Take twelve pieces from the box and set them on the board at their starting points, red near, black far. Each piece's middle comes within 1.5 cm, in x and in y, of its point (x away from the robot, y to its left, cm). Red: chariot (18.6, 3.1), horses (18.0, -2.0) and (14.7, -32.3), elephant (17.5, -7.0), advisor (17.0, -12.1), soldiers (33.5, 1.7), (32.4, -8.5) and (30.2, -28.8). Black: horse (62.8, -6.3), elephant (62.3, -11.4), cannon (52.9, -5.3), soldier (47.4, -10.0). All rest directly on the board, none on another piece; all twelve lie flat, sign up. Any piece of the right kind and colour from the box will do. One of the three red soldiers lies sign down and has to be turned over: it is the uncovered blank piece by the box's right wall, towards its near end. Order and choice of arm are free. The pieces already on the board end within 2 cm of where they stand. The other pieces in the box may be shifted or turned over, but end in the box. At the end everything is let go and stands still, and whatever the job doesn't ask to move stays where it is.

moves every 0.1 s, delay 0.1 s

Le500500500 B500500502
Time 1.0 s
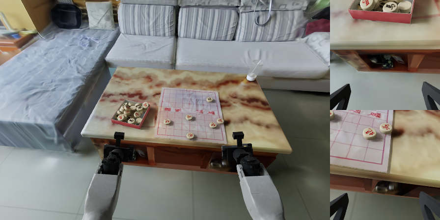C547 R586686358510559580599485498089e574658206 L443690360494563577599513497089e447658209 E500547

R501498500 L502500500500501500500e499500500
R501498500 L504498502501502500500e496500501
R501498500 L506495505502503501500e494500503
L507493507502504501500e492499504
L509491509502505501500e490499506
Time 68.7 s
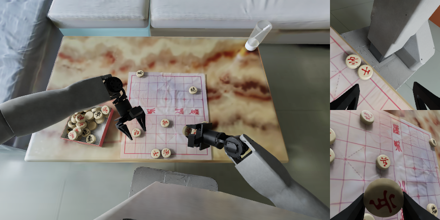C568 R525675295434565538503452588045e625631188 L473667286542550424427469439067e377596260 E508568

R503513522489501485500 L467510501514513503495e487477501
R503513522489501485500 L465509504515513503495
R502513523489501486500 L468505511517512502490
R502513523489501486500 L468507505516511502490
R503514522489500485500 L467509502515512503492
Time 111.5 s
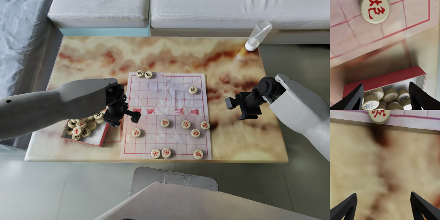C568 R583675316486599494490504599067e645610225 L444683306483596477475473407057e373589259 E508568

L470496509499493503500
L464497511499491504500
L473497508500494503500
L473496508500494503500
L470497508499493503500
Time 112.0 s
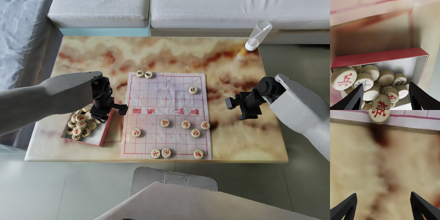C568 R583675316486599494490504599067e645610225 L430682310482595474487472405057e369585256 E508568

L465496511499491503500
L473497509499494503500
L473496508499494503500
L471497509499493503500
L467497510499492503500
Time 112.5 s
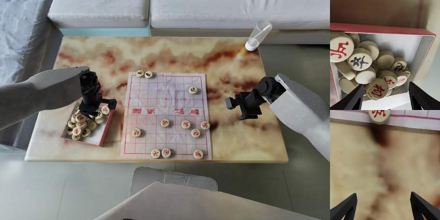C568 R583675316486599494490504599067e645610225 L417681313480593470500469405057e367581254 E508568

L464497511500492504500
L469498509500494503500
L477499507499495502500
L486499504499497501500
L490502502500497501500e499495503
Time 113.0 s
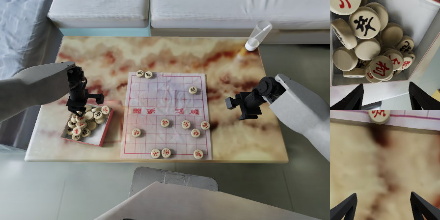C568 R583675316486599494490504599067e645610225 L402681317478592467513469406057e365579253 E508568

L492504501500497500500e500496503
L492504502500497501500
L493500506
L497504500
L499506499
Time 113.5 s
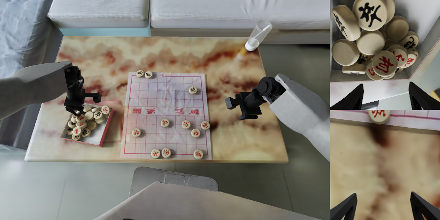C568 R583675316486599494490504599067e645610225 L399682318479592466517469406057e365578254 E508568

L499507498
L500506497
L501505496
L501505497
L501504498
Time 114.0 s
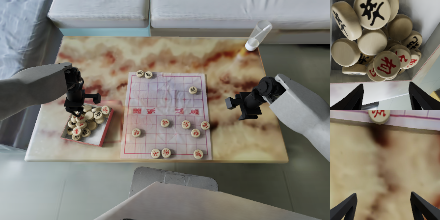C568 R583675316486599494490504599067e645610225 L398684318478592467517470406057e365579254 E508568

L501502499
hold
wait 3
L500507496
L499514493498501499500
L498518491
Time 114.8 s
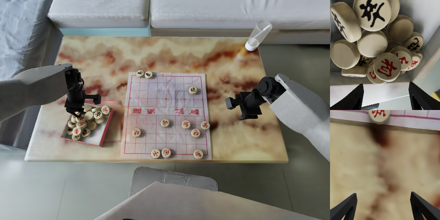C568 R583675316486599494490504599067e645610225 L398686317479592467517470406057e366579254 E508568

L498518491
L499515493
L498513494
L498511495
L498509496
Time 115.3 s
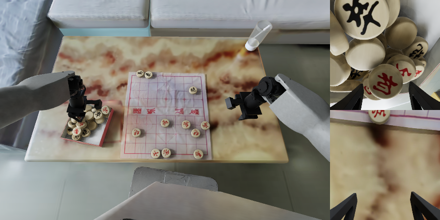C568 R583675316486599494490504599067e645610225 L397693314479591465517469407057e367582254 E508568

L499507497
L499506498
L500504499
L500502500
hold
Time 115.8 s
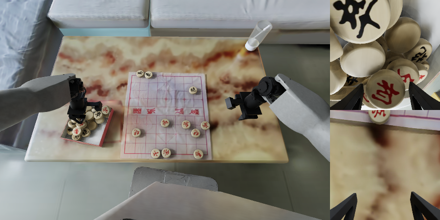C568 R583675316486599494490504599067e645610225 L396696313479591465517468407057e367583254 E508568

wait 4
L500500500499500500495
L500500500499500500495
L500501499500500500490
L501500499500500500490
L500500500500500500490
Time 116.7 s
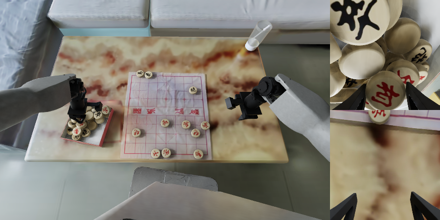C568 R583675316486599494490504599067e645610225 L396697313479591465517468407048e367584254 E508568

L500500501500500500490
L500500500500500500495
L500500500500500500495
L500495503500500500495
L500491507500500500505
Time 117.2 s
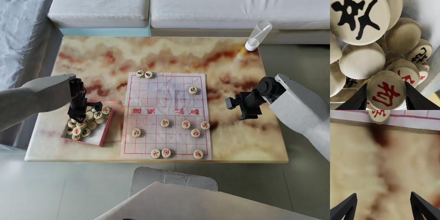C568 R583675316486599494490504599067e645610225 L396697313479591465517468407046e367583254 E508568

L501489506
L502489505
L502484504
L501480503
L500477504
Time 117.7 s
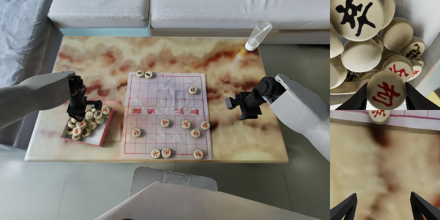C568 R583675316486599494490504599067e645610225 L397692313479591463516466407046e367582254 E508568

L499476504
L499485502
L499493501
L499498501
hold
